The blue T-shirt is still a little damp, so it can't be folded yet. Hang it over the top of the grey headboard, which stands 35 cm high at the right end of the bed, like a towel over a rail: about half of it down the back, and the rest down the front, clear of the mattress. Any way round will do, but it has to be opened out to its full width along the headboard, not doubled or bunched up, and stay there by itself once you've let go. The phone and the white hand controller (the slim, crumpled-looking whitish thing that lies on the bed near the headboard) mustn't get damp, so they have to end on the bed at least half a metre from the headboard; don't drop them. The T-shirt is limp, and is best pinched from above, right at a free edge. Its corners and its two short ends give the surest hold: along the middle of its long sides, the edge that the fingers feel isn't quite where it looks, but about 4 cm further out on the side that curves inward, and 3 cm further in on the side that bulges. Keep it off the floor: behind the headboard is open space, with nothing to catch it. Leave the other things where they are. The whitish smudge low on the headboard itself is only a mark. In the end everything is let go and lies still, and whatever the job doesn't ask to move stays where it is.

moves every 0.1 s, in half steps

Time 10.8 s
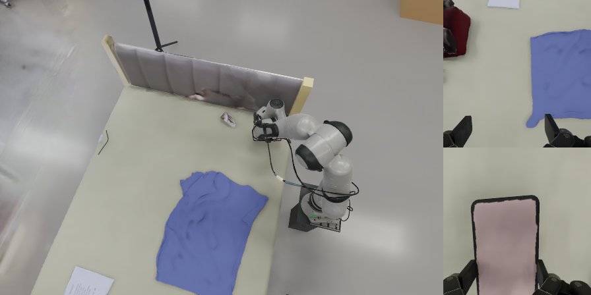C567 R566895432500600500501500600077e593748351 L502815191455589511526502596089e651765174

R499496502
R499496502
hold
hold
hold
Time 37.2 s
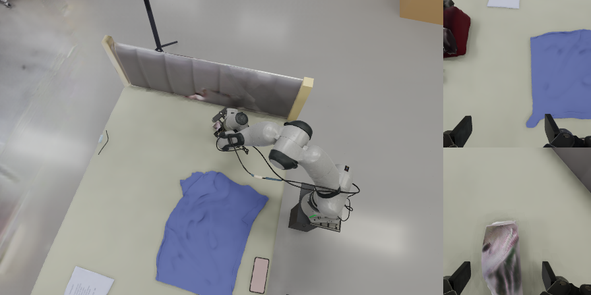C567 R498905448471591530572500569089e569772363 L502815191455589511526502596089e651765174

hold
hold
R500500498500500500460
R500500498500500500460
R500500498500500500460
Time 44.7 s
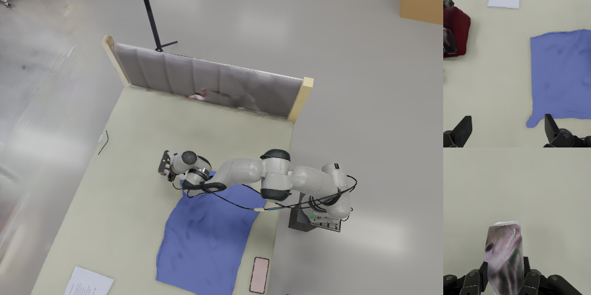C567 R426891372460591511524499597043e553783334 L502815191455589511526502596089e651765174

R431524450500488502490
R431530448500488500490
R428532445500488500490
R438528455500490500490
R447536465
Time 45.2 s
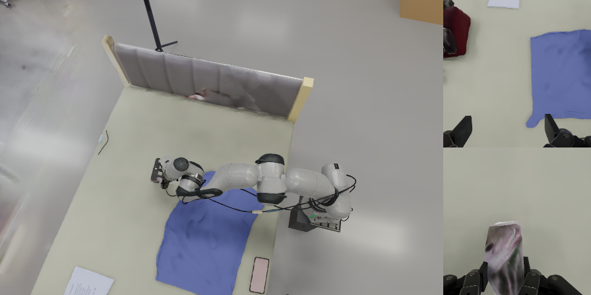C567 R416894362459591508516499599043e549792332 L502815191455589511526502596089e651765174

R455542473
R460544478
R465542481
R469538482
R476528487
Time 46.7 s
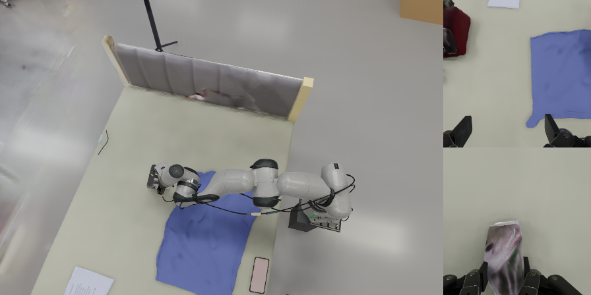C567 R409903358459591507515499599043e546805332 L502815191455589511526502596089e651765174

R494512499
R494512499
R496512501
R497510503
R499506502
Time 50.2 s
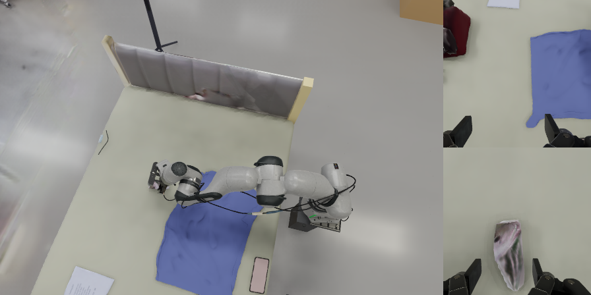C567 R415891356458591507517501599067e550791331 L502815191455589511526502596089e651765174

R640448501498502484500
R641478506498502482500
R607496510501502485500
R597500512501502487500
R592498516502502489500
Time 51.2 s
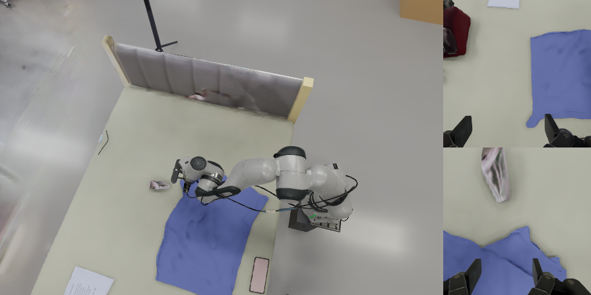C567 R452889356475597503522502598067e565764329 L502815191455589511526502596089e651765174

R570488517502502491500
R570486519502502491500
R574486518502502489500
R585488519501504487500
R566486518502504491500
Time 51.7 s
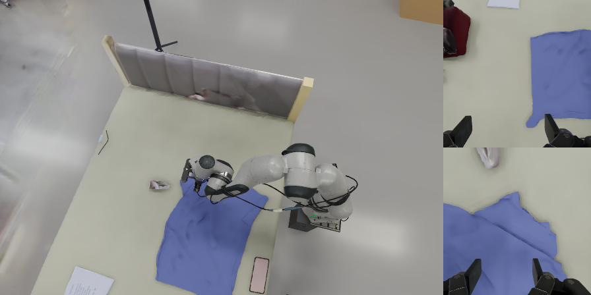C567 R467889358482598503523501597067e572758329 L502815191455589511526502596089e651765174

R570486517500504490500
R573484516500506490500
R582486518499506488500
R564484518500506490500
R566482518500506490500
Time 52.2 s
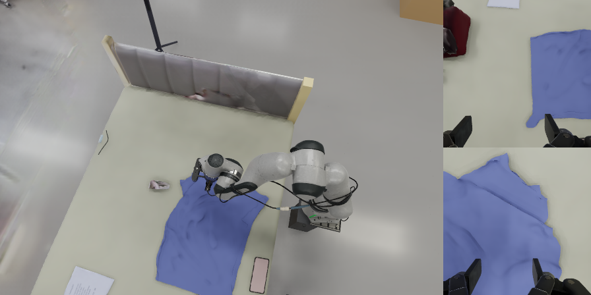C567 R482890358488599502524501597067e578752330 L502815191455589511526502596089e651765174

R570482517499508488500
R574482518499508488500
R559482517500508490500
R549480517500508492500
R539480518501508494500
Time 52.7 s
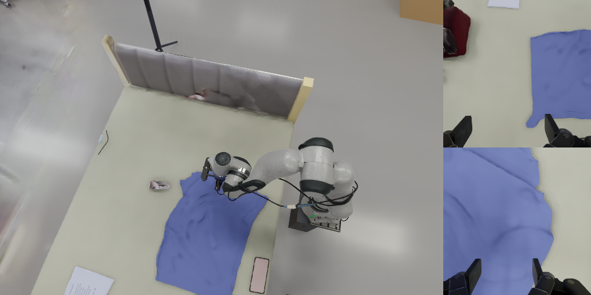C567 R497891359496600500526501597067e585748331 L502815191455589511526502596089e651765174

R533480517501508494500
R525480519501508496500
R517480519501506496500
R510480518501506498500
R504480518501506498500
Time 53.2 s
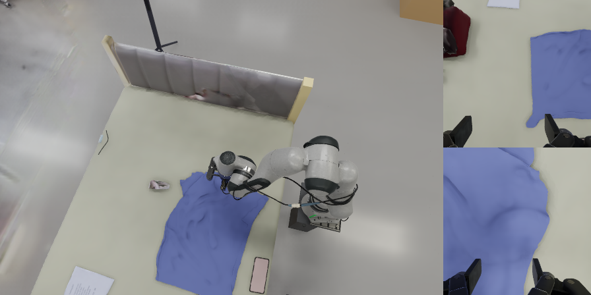C567 R504891359499600499527501596067e588746331 L502815191455589511526502596089e651765174

R502480518503506497500
R501478520503506497500
R499478521503506497500
R492478520502506500500
R486478520502506500500
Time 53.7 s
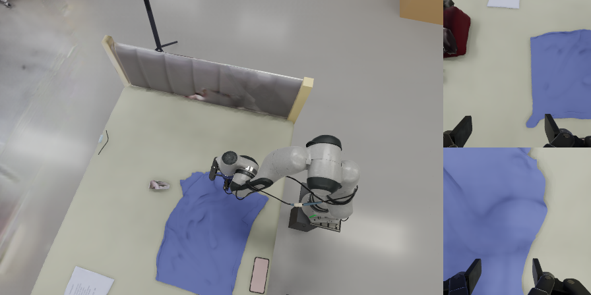C567 R508891359501600499527501596067e590745332 L502815191455589511526502596089e651765174

R482480521502506500500
R478480519502506501500
R478480519502506501500
R476480520502506501500
R478482519
R481486515
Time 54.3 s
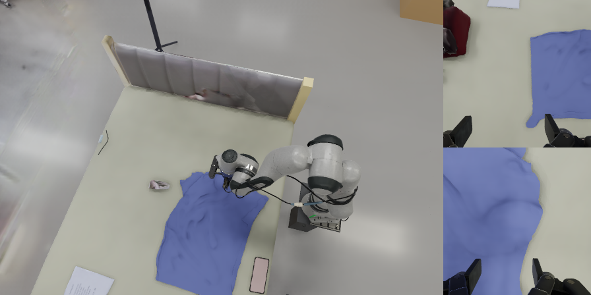C567 R508889360500600499529500596067e591745332 L502815191455589511526502596089e651765174

R485492508
R492500502
R496504499
R500508500
R500508502
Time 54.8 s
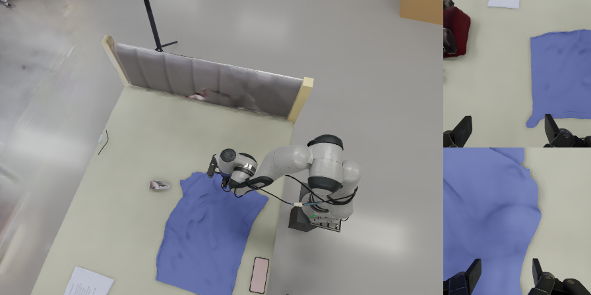C567 R506888361500600500530500595067e591745332 L502815191455589511526502596089e651765174

R500508502
R500506502
R499506502
R497502503
R497500503
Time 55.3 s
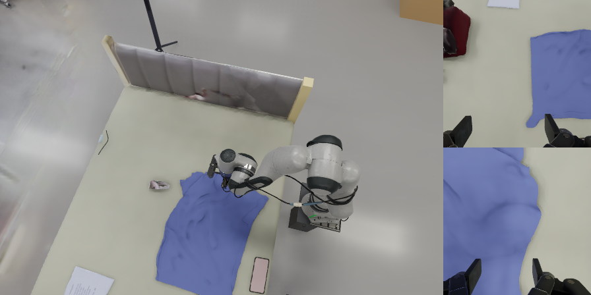C567 R506889361501600500530500596067e590745332 L502815191455589511526502596089e651765174

R497500503
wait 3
R501530504
R504556507
R504574509
R504578507
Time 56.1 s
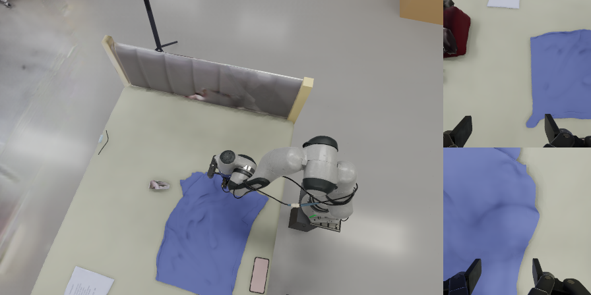C567 R507894363501600501530498595067e586747331 L502815191455589511526502596089e651765174

R502570501
R498556499
R495542497
R491532496
R491526496
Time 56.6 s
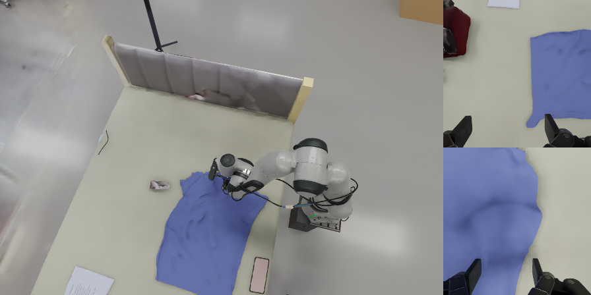C567 R508904363502600502530497595067e579752332 L502815191455589511526502596089e651765174

R493522497
R493522497
R495522497
R495522497
R495516495
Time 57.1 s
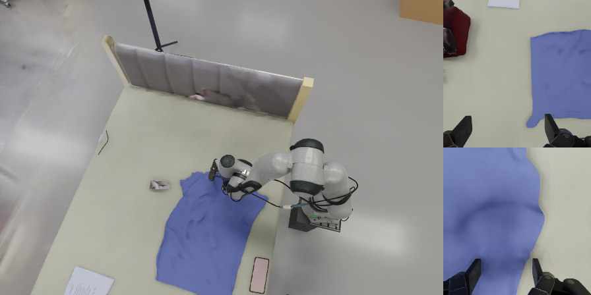C567 R507907363502600502530498595067e577754332 L502815191455589511526502596089e651765174

R495510495
R495506495
R495504495
R495504495
R495504497
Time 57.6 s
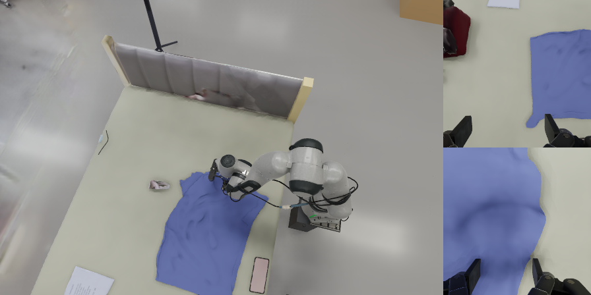C567 R507908363501600501530499595067e576754332 L502815191455589511526502596089e651765174

R498504499
hold
hold
hold
hold
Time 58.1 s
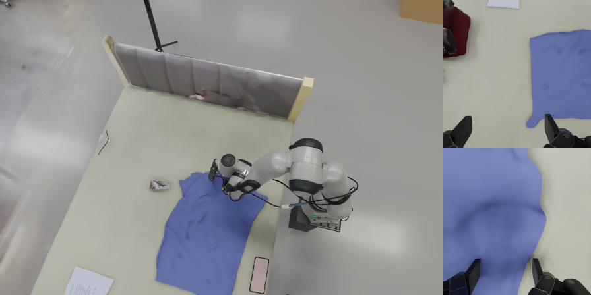C567 R507908363500600500530500596067e576754333 L502815191455589511526502596089e651765174

hold
R501502498500500500460
R501502498500500500460
R501502498500500500460
R503506497500500498460
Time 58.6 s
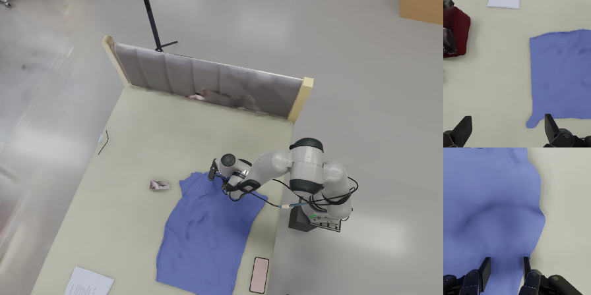C567 R506907363499600500530500596044e577754333 L502815191455589511526502596089e651765174

R506508499501500498460
R508510498501500498465
R511512493501500496474
R514514489499500496484
R514514489499500496488
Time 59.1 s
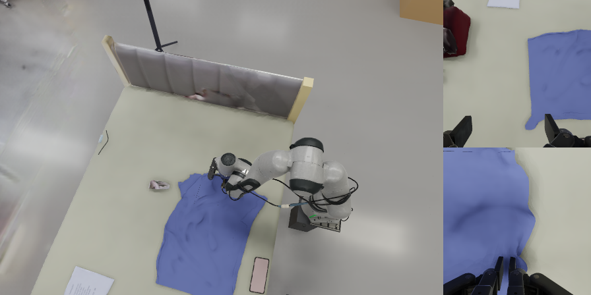C567 R505907364498600500530500595012e577754333 L502815191455589511526502596089e651765174

R514514489499500496488
R514514489499500496488
R514512489
R514512489
R514512489
R514512489
R514512491
R514512491
R514512491
R514512491
R514512491
R514512491
R514512491
R514512491
R514512491
R514512491
R514512491
R514512491
R514512491
R509468475
R506422462
R501378451
R500340445
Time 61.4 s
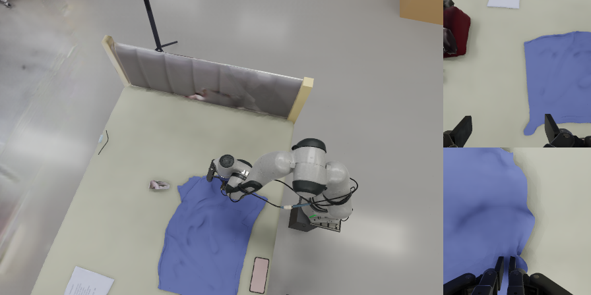C567 R503901360499600500528500596012e580751331 L502815191455589511526502596089e651765174

R503362460
R508354465
R514352470
R513342466501504496490
R509330461501504496490
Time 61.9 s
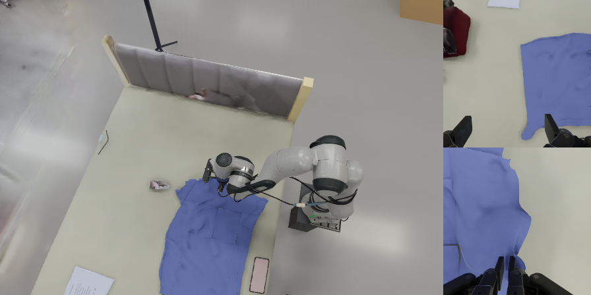C567 R500878351499600499528501596011e595743331 L502815191455589511526502596089e651765174

R507322459503504495490
R506322462503504497490
R506324466503506497490
R506326472503506497490
R507326484505506497491
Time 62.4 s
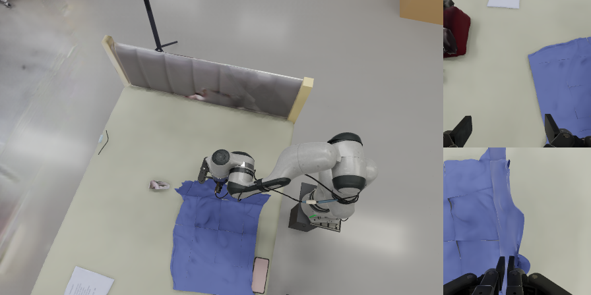C567 R497849342499600497527503596009e609739331 L502815191455589511526502596089e651765174

R509326496505508497491
R514326515507508496491
R518326533509506496491
R521328555511506495491
R524332570511506495491
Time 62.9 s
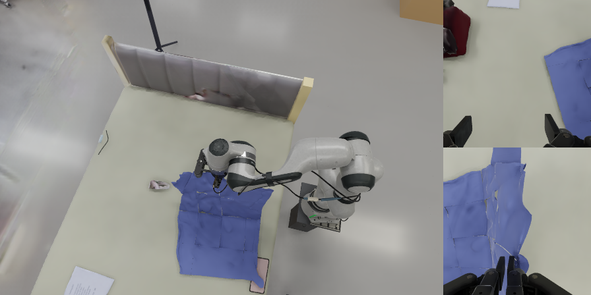C567 R496823341500600498526502597009e615738332 L502815191455589511526502596089e651765174

R529340590513506495491
R527384580511506495491
R530388587511504495491
R532386593511504495491
R535372605511502495491
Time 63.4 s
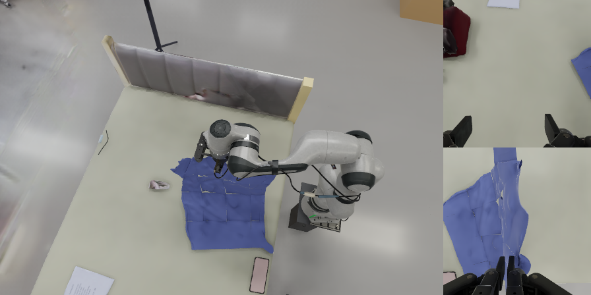C567 R498801351500600502527499596009e616738333 L502815191455589511526502596089e651765174

R535360615511502495491
R527392592509504496491
R526392593511504493491
R520428569511504493491
R517450554509504494491
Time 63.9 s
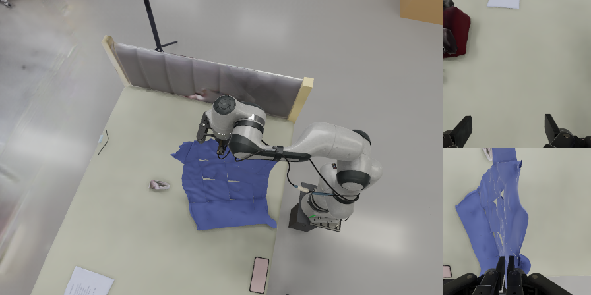C567 R500782365500600504525497597009e613738334 L502815191455589511526502596089e651765174

R515470540509504494491
R518480533507506494491
R521482530507506494491
R523482530507506494491
R520482526505504497491
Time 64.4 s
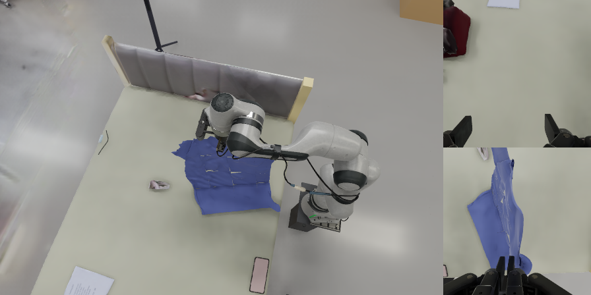C567 R501780368502600506526494596009e611738334 L502815191455589511526502596089e651765174

R514486515
R508494506
hold
hold
R501502496
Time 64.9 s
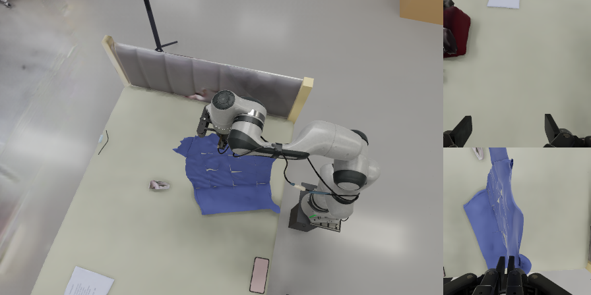C567 R502779370503600507527492596009e611738334 L502815191455589511526502596089e651765174

R501502496
R501502496
R501502496
R501502496
R501502498
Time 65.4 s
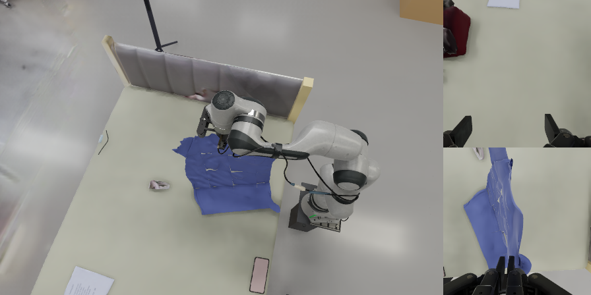C567 R502779369503600507527492596009e611738334 L502815191455589511526502596089e651765174

hold
hold
hold
hold
hold
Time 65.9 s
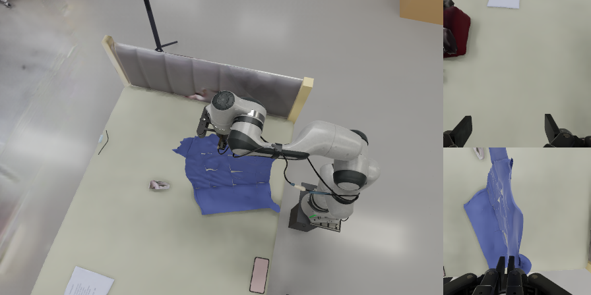C567 R502779369503600507527492596009e611738334 L502815191455589511526502596089e651765174

hold
hold
hold
hold
hold
hold
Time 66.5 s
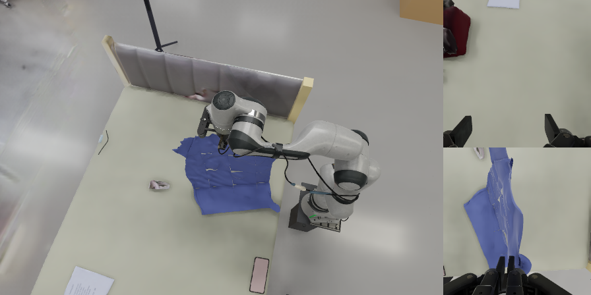C567 R503779369503600507527493596009e612738334 L502815191455589511526502596089e651765174

hold
hold
hold
hold
hold
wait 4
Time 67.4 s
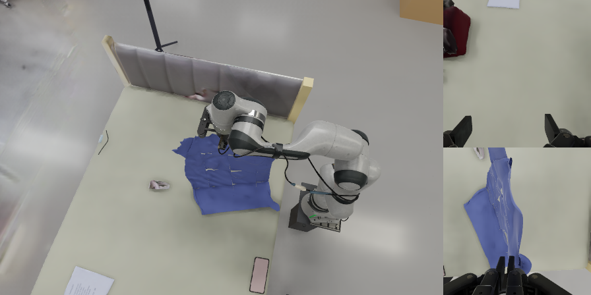C567 R503779369503600507527493596009e612738334 L502815191455589511526502596089e651765174

hold
hold
hold
hold
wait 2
R509498529504502499491
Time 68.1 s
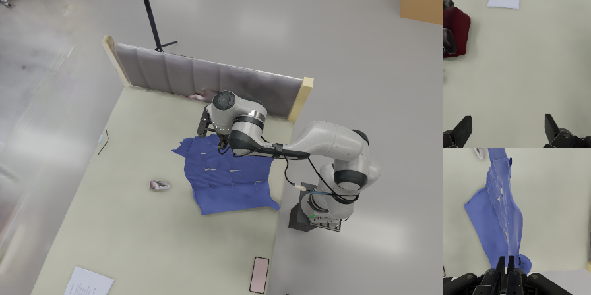C567 R503779370502600507527492596009e612738334 L502815191455589511526502596089e651765174

R517496558510502498491
R525494582514500497491
R520494567510500498491
R523494571509498496491
R524492577511498495491
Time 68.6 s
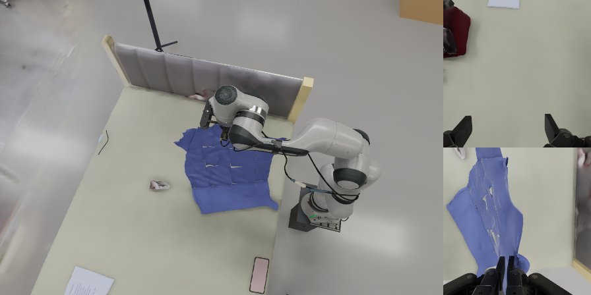C567 R506778382505599515528485595009e612738335 L502815191455589511526502596089e651765174

R529490590513498495491
R521492571510498498491
R521492573510498498491
R522492577511498495491
R527492588515498494491
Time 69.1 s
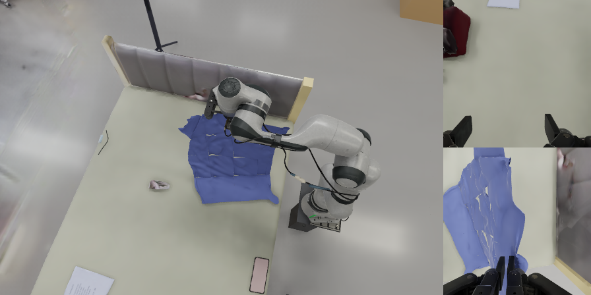C567 R510777394506597522528477593009e612738336 L502815191455589511526502596089e651765174

R521494571511498495491
R520496576511498495491
R520494579511498495491
R524494593515498494491
R519496574511498493491
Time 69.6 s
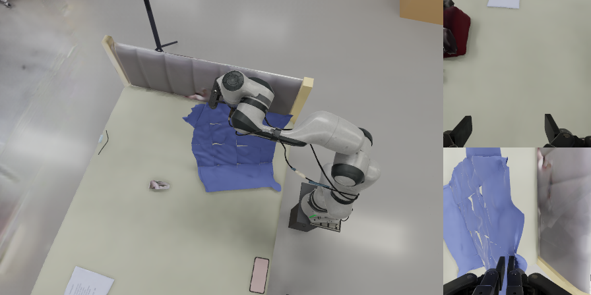C567 R515775410508595531527468591009e613738337 L502815191455589511526502596089e651765174

R520496576511498493491
R518496580513498493491
R522494594515498494491
R518496576511500495491
R520496579511500493491
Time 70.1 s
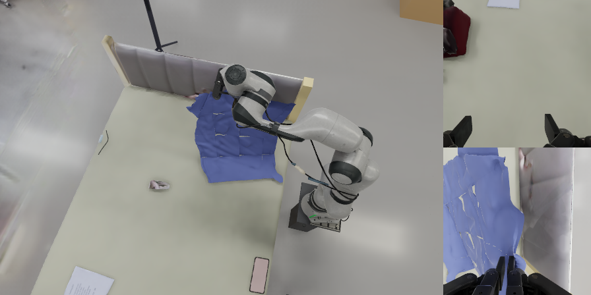C567 R520774424510592538526460588009e612739338 L502815191455589511526502596089e651765174

R521494583513500493491
R522492595515498492491
R518494576511498493491
R518494580511498493491
R519494584513500493491
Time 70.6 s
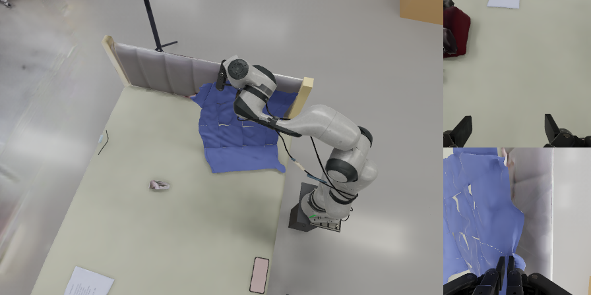C567 R524774437512588545525453585009e611739340 L502815191455589511526502596089e651765174

R523492597517500492491
R518492578513500493491
R519494582513500493491
R520492586515500492491
R524490597517498492491
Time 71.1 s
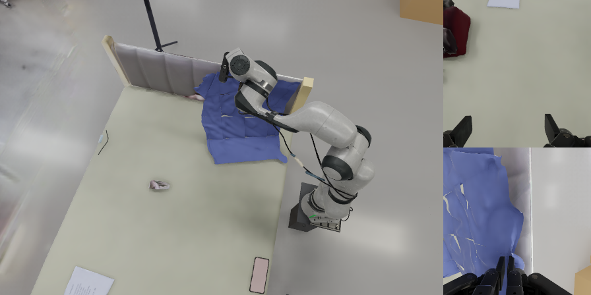C567 R528773451515584553524445580009e609740341 L502815191455589511526502596089e651765174

R520492579513500493491
R521494581513500493491
R522492587515500492491
R525490599517500492491
R521492581513500493491
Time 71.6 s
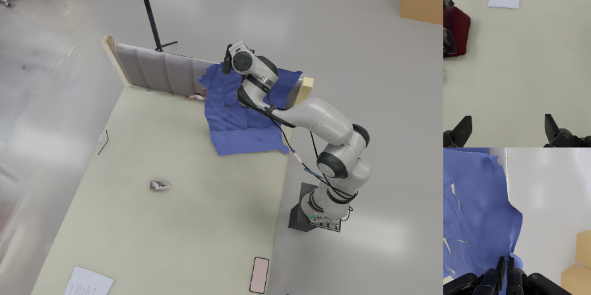C567 R532773465516578560523438575009e607741343 L502815191455589511526502596089e651765174

R521492583513500493491
R521490590515500492491
R523488601519500492491
R521488583514500491491
R522488587514502491491
